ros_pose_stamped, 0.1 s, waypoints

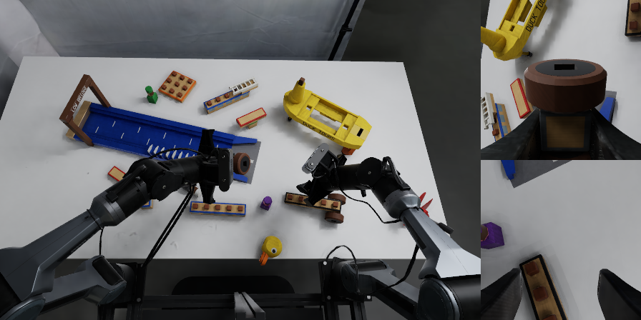R 242 -200 111, 25 40 -88, 76 -64 -8, 57. L 253 13 210, 42 -60 -68, -85 1 -53, 31. Camera -6 2 851, 38 -2 -92, -1 -100 2
right_pose: {position: {x: 0.2420, y: -0.1995, z: 0.1109}, orientation: {x: -0.883, y: -0.399, z: -0.204, w: 0.135}}
right_gripper: {position: 0.0570}
left_pose: {position: {x: 0.2531, y: 0.0125, z: 0.2097}, orientation: {x: 0.582, y: -0.709, z: 0.398, w: 0.031}}
left_gripper: {position: 0.0310}

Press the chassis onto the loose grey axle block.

right_pose: {position: {x: 0.2213, y: -0.2134, z: 0.0893}, orientation: {x: -0.843, y: -0.492, z: -0.176, w: 0.125}}
right_gripper: {position: 0.0564}
left_pose: {position: {x: 0.2531, y: 0.0125, z: 0.2094}, orientation: {x: 0.581, y: -0.709, z: 0.398, w: 0.030}}
left_gripper: {position: 0.0000}
